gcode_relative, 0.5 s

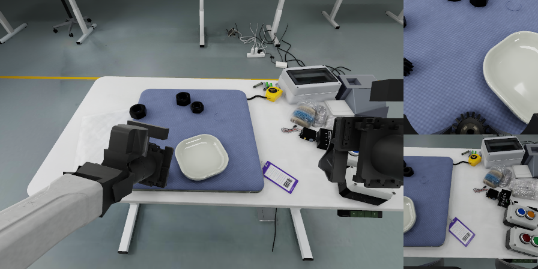R 343 -244 223, 75 1 -66, 1 -100 0, 74. L 413 148 44, 67 -17 -72, -25 -97 0, 50. Camera 141 8 548, 64 3 -77, 4 -100 -1

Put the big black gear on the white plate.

T2 G91 G1 X7.7 Y-13.5 Z44.3 A-1.6 B-5.7 C-0.8 S8.2
